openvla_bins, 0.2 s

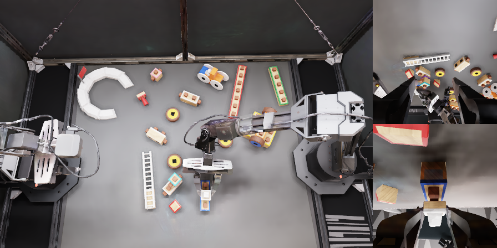R 62 218 841, -1 90 44, 100 3 -3, 30. L -287 89 704, 41 28 87, -2 -95 32, 51. Camera 925, -1 -31 -95

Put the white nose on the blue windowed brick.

128 128 129 128 128 128 0 128 128 128 128 128 128 232
